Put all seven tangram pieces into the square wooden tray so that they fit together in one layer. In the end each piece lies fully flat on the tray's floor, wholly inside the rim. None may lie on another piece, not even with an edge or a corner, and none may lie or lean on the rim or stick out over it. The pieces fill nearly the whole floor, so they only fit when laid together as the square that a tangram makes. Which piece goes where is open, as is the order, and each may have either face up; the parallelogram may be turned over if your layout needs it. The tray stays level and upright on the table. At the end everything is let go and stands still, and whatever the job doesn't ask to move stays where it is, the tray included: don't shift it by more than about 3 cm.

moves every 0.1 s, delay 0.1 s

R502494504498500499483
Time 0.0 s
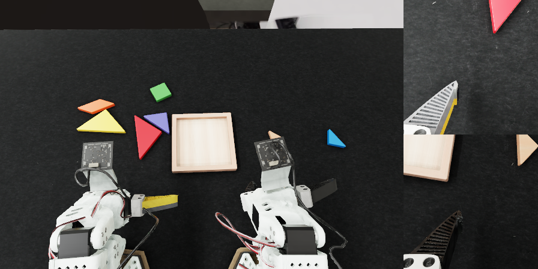C565 R529608274499584554597488520111 L469612271496586551600502505111

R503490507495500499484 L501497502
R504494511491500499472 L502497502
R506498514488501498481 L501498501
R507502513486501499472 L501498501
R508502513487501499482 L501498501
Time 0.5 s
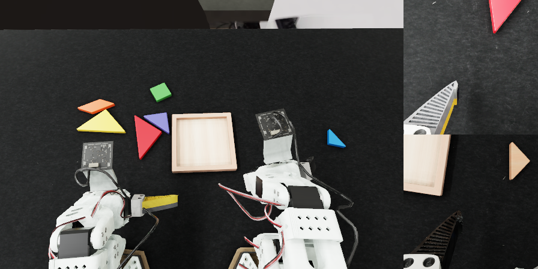C565 R530605280500590544597489521076 L469612271496586551600502505111

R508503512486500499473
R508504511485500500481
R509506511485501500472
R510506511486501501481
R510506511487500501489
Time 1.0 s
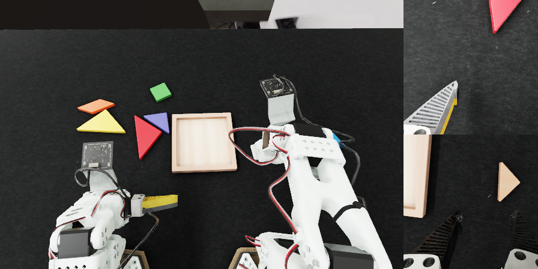C565 R534606289501597524597493522034 L469612271496586551600502505111

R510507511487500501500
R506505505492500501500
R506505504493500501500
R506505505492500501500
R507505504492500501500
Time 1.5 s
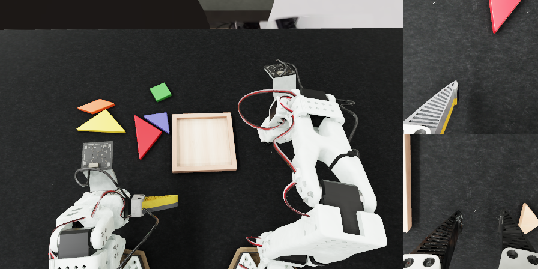C565 R538608295500600509597498523028 L469612271496586551600502505111

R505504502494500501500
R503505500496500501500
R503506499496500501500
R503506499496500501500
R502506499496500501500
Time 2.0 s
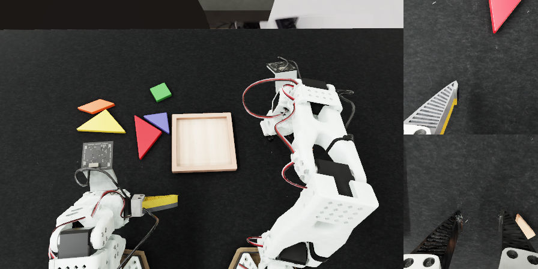C565 R540611297499600503597500523028 L469612271496586551600502505111

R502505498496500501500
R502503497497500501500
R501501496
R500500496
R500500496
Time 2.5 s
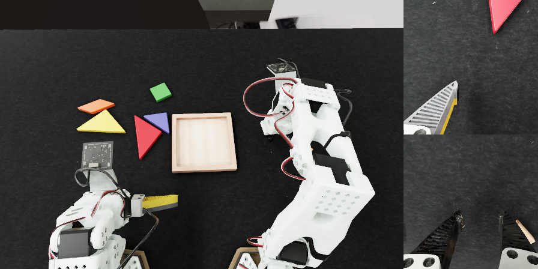C565 R541613298499600501598501522028 L469612271496586551600502505111

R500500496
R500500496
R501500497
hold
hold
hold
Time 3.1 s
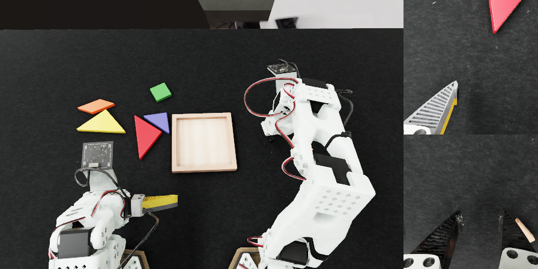C565 R541613297498600500597502522028 L469612271496586551600502505111

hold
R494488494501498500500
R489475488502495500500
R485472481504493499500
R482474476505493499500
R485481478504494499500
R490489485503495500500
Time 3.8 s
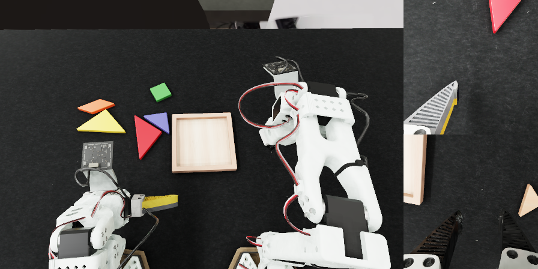C565 R536601289499600505596499529028 L469612271496586551600502505111

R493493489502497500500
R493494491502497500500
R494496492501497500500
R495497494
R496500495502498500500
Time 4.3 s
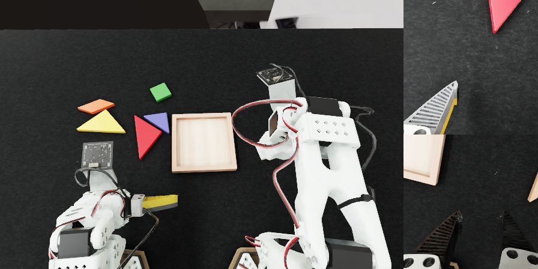C565 R533597283499600508594498533028 L469612271496586551600502505111

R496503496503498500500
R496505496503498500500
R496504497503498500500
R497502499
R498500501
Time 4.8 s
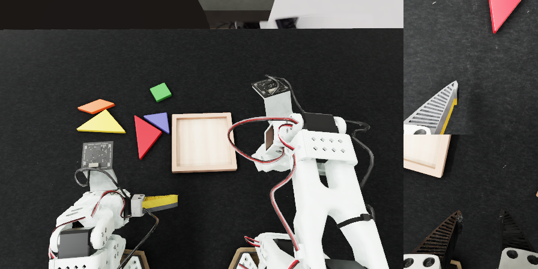C565 R532599280499600509594498535028 L469612271496586551600502505111

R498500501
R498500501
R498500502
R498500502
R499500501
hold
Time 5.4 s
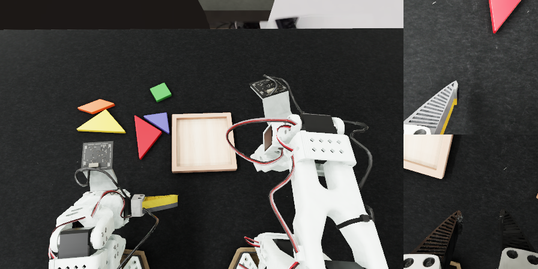C565 R531599280499600510593497536028 L469612271496586551600502505111

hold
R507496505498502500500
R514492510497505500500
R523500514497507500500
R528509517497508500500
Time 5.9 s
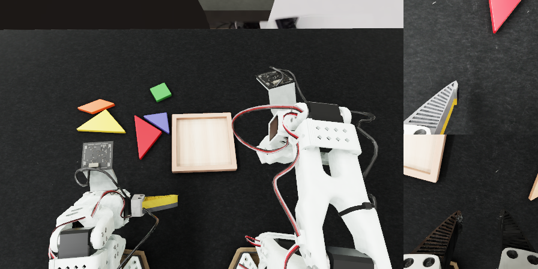C565 R534598283499600508594498533028 L469612271496586551600502505111

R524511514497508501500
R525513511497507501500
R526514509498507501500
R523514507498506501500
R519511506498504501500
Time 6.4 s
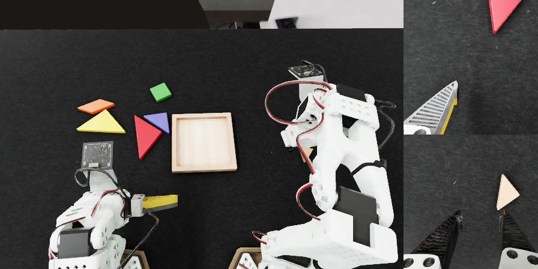C565 R546604289499600502598500522028 L469612271496586551600502505111

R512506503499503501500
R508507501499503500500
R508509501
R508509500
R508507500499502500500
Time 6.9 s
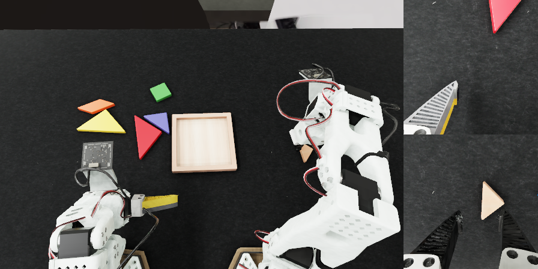C565 R551608291499600501598501518028 L469612271496586551600502505111

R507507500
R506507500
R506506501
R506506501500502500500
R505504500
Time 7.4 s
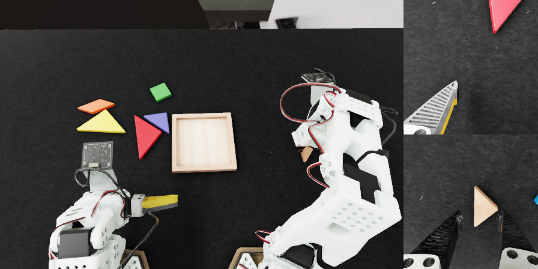C565 R553611291498600500599502516028 L469612271496586551600502505111

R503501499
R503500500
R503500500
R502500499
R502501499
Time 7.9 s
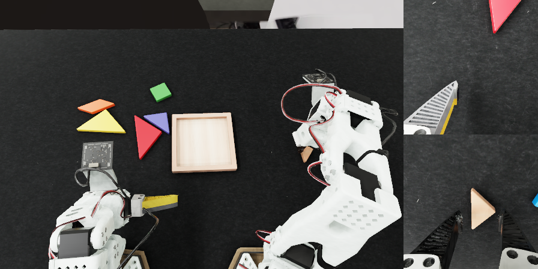C565 R554612292498600500599502516028 L469612271496586551600502505111

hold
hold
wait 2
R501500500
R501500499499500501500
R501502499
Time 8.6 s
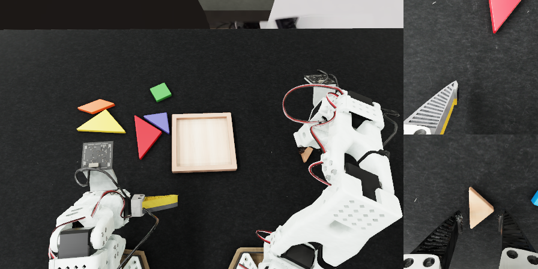C565 R554612292498600500599502515028 L469612271496586551600502505111

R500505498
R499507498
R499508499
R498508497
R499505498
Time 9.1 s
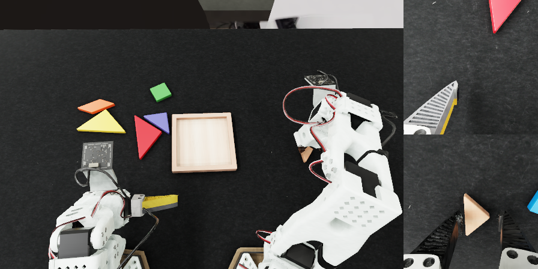C565 R555614292499600502599500515028 L469612271496586551600502505111

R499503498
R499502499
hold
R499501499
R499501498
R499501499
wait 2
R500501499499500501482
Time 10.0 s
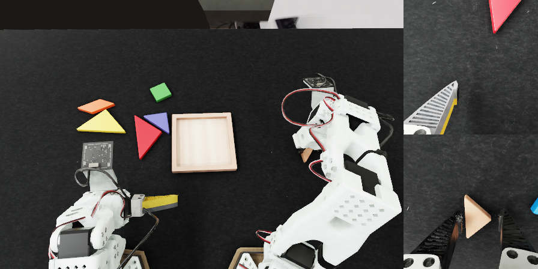C565 R555615292499600502599501515028 L469612271496586551600502505111

R500501499499500501482
R499500499499500500488
R499501499500500500489
R500500500500500500489
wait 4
R501497502501500500490
R502493504502500499490
R501491504
R501490502
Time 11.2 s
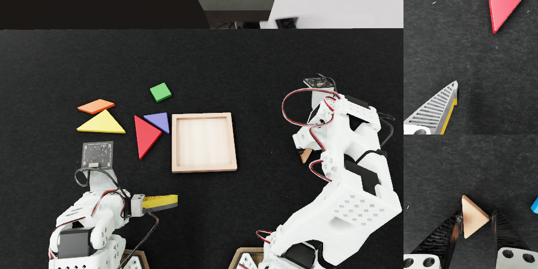C565 R555615292498600501599502515022 L469612271496586551600502505111

R494487507502486499490
R487483513503473499490
R478486516502460499490
R473491517501452500490
R471491515501450500490
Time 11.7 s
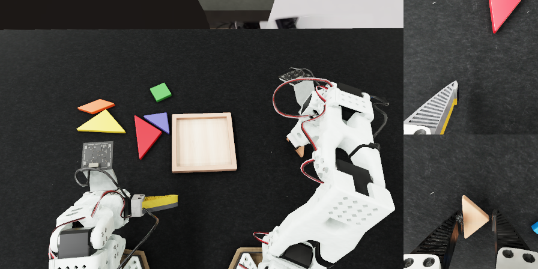C565 R549610295498600499582503557022 L469612271496586551600502505111

R470492513502450500490
R469494511501451500490
R469494510501450500490
R468495507501450501490
R467496505501450501490
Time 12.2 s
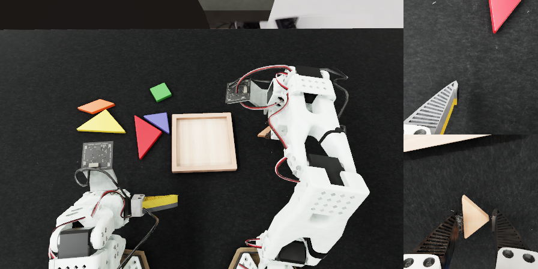C565 R533608300498600497502503600022 L469612271496586551600502505111

R467497502501450501490
R467497500501450501490
R468498498501451501490
R468499497501451501490
R468501496502450501490
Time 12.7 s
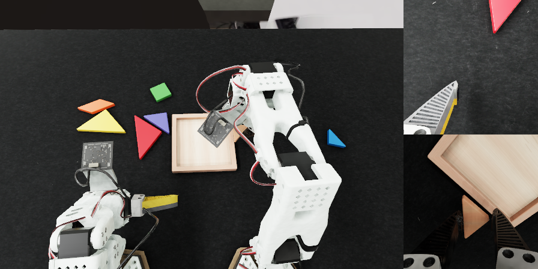C565 R517608299500600496420502560022 L469612271496586551600502505111

R468502495503450502490
R477507494501463501490
R486512493499476500490
R493506496499489500490
R496501498
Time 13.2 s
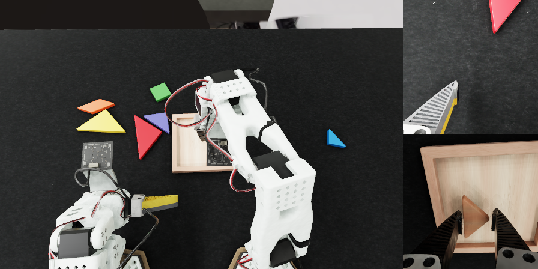C565 R506611297501600496400501497022 L469612271496586551600502505111

R498499501
R498499501
R498498501
R498498501
R498498501
R499498501
hold
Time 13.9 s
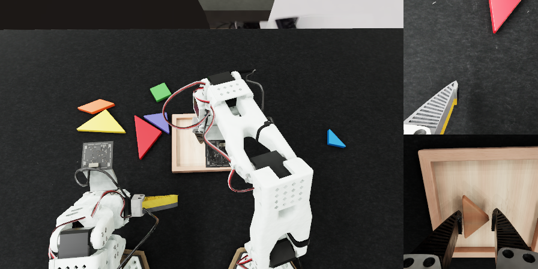C565 R506611296501600496400501495022 L469612271496586551600502505111

hold
R498497504503501501490
R497495507505502502490
R499499503502501501490
R500503499
R501505499499501500490
R501505498498501499490
R501506499
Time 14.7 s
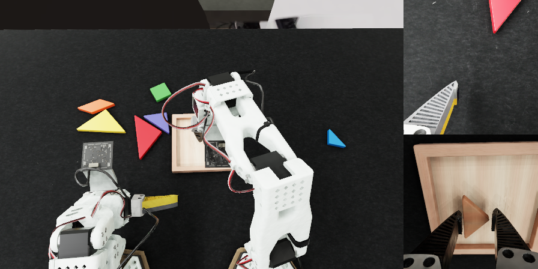C565 R505612297500600498400500495022 L469612271496586551600502505111

R501508499
R501505499
R501502500
hold
hold
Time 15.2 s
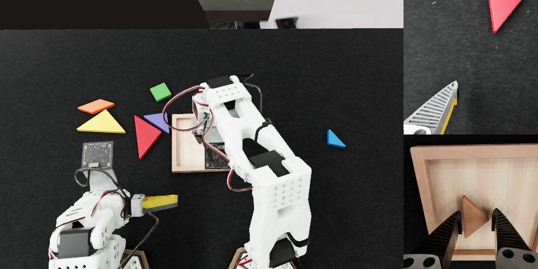C565 R505613297500600498400500495022 L469612271496586551600502505111

hold
hold
R500501500500500500514
R500500500500500500505
hold
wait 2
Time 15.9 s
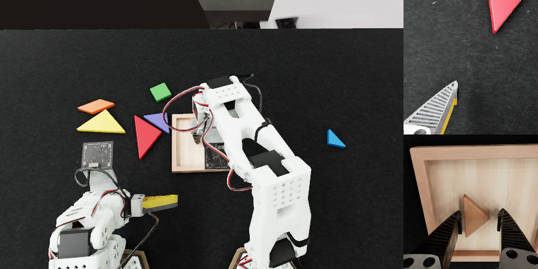C565 R505614297500600498400500495027 L469612271496586551600502505111

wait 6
R500496502501500500500
R500492503502500501500
R500491502
R500491500
R510490505500514500500
R521489510499527500500
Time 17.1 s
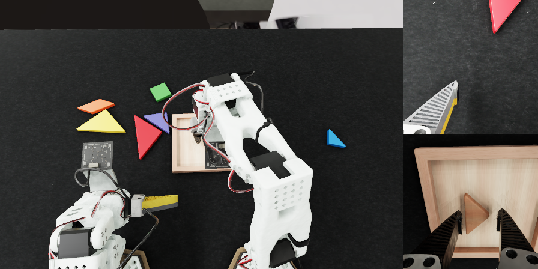C565 R506612297501600497400501498027 L469612271496586551600502505111

R532490515501539500500
R539493517501548500500
R543495514500550500500
R544497511501549500500
R546498506501549500500
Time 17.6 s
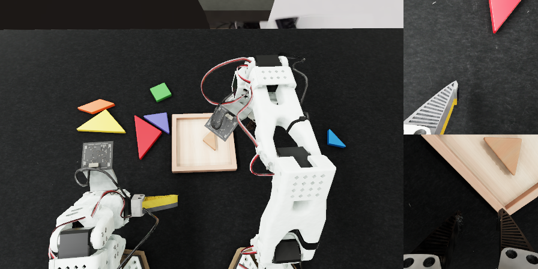C565 R523607304499600500428500570027 L469612271496586551600502505111

R547499503500549500500
R547500499500550500500
R547502496500550500500
R548503492500549500500
R548504488500549501500
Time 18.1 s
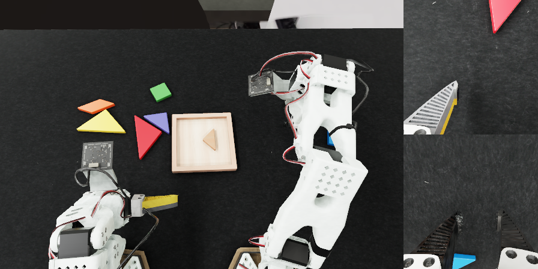C565 R546607305499600502514498599027 L469612271496586551600502505111

R547505485502550500500
R547506484503550500500
R534511484501536501500
R521516485498523502500
R510510492499512501500
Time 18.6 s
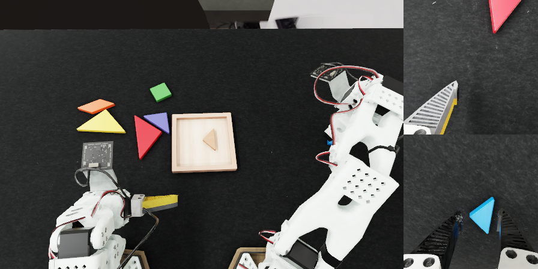C565 R567610299501600505580496560027 L469612271496586551600502505111

R503504497499504500500
R501500499
hold
hold
R502500500
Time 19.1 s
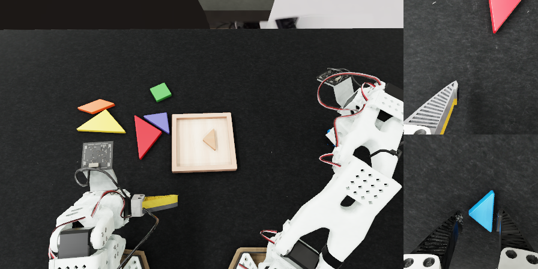C565 R568612297500600503584498554027 L469612271496586551600502505111

R502500500501500499500
R501504499
R501505500
R500506500500499500500
R500507499
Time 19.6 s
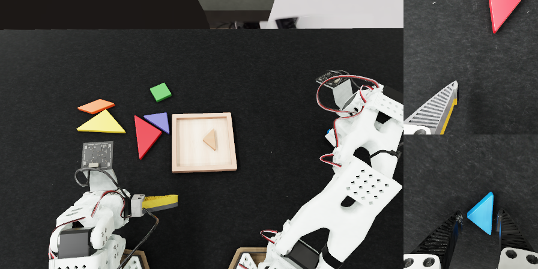C565 R569614297501600504584497554027 L469612271496586551600502505111

R500504500
R500503500
hold
hold
hold
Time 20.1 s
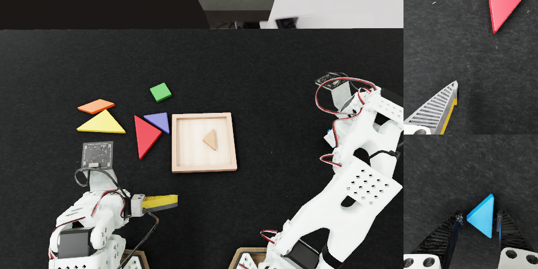C565 R569615297501600505584497554027 L469612271496586551600502505111

hold
R500500500500499500483
R500501499499499500483
R500501499499499500488
R499500499500500500488
R500500499500500500488
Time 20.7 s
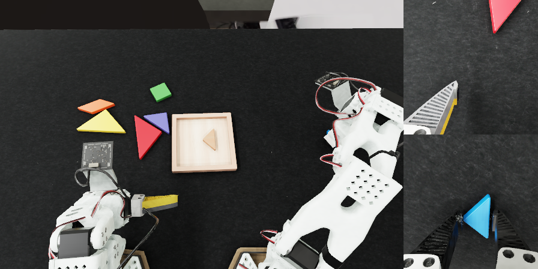C565 R569615298502600505584496554023 L469612271496586551600502505111

hold
hold
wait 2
R500497501
R502493501501500499490
R501493500
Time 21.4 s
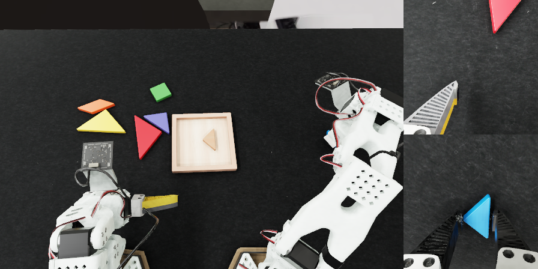C565 R569615297501600505584497554023 L469612271496586551600502505111

R501491501
R491488507501486499490
R481486514501472498490
R470488516500459499490
R462492515499450500490
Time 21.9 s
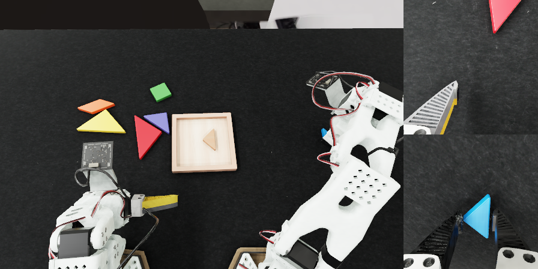C565 R565612299500600502568499574023 L469612271496586551600502505111

R460492513499449500490
R460492511500448500490
R461492509501448500490
R460493507501449500490
R461494505502449500490
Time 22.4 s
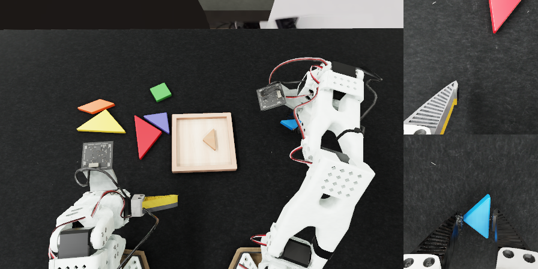C565 R545609304499600500480500598023 L469612271496586551600502505111

R461493504503448500490
R462494501502449500490
R462495497502449500490
R463496494502449500490
R464496493502448501490
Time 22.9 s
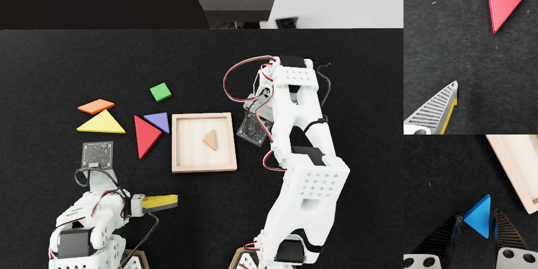C565 R527608303499600498408500540023 L469612271496586551600502505111

R466496491501448501490
R467497489501449501490
R469498487501449501490
R470498486502448502490
R472499485502449502490
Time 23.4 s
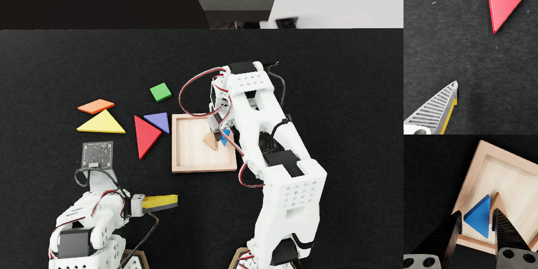C565 R511608296501600496414498448023 L469612271496586551600502505111

R473500484501449502490
R475500484501448502490
R476500483500448502490
R482504486500462502490
R488509490500475501490
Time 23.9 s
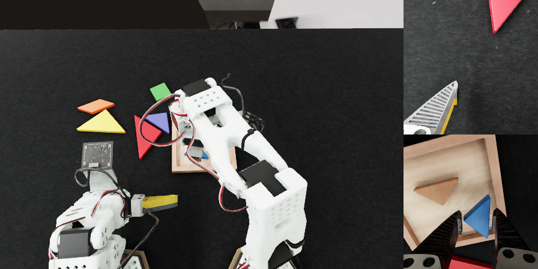C565 R500609287503600495489495401023 L469612271496586551600502505111

R494505496501487501490
R496500499502496501490
R496498501
R496498501
R496498501
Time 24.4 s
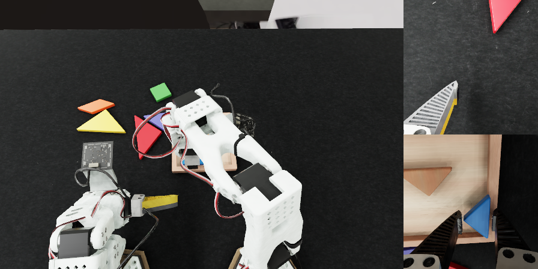C565 R498612285503600494503494400023 L469612271496586551600502505111

R496498501
R498498502
R499499501
hold
hold
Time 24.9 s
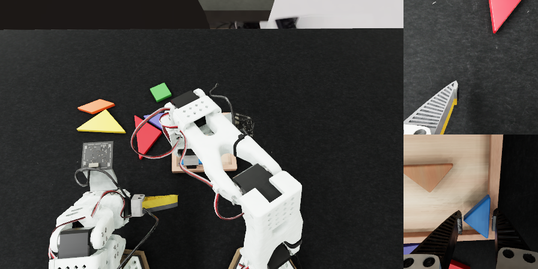C565 R498611285503600495504495400023 L469612271496586551600502505111

hold
hold
R500501500500499500490
R500503500
R500503500
R500503499
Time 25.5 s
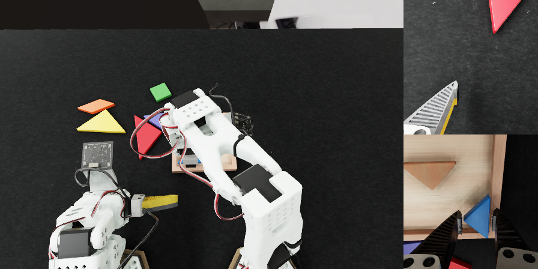C565 R497611286502600497505497400023 L469612271496586551600502505111

R500502499
R501502499
hold
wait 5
R500500500500499500514
R500500500500499500506
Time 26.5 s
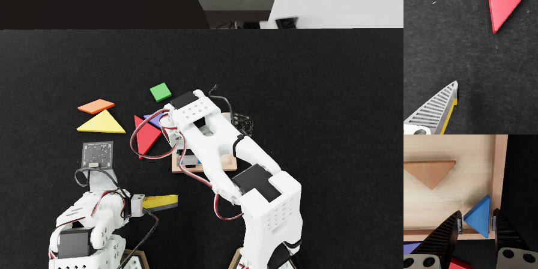C565 R497612286502600497506497400023 L469612271496586551600502505111

hold
hold
hold
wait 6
L499494506499493496485
L498488512499486492485
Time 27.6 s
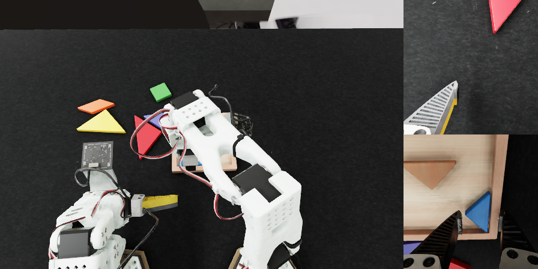C565 R497612286502600497506497400028 L469612272496586550600501507109

L497489518497478487474
L496492523495472484482
L495495524494470484474
L495495524495470485482
L494497522494470486473
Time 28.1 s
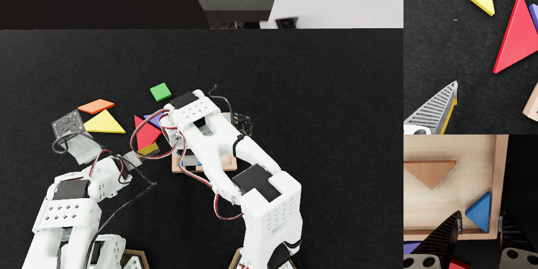C565 R497612286502600497506497400028 L468608281496591541584481551072

L493498522494469487482
L492498523495468488474
L492498523495468489482
L491500522495467489473
L490501522495467490481
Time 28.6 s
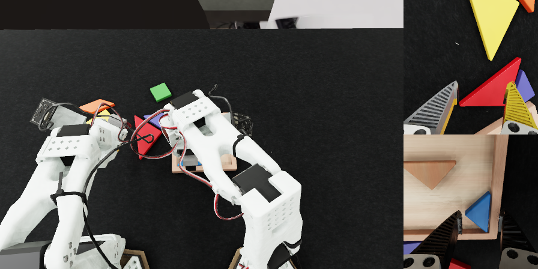C565 R497612286502600497506497400028 L465607293497595530535473590034

L490502521495467491489
L490502521495467491500
L490503520495467492500
L490504520495467493500
L490505519495466494500
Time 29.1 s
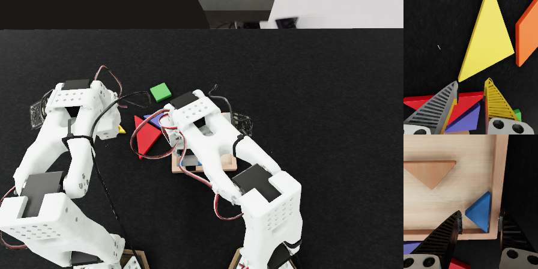C565 R497612286502600497506497400028 L461608304498598518471482594020

L490505519495466494500
L492508514496475496500
L494510510499484498500
L495507504499491499500
L497501501500497500500
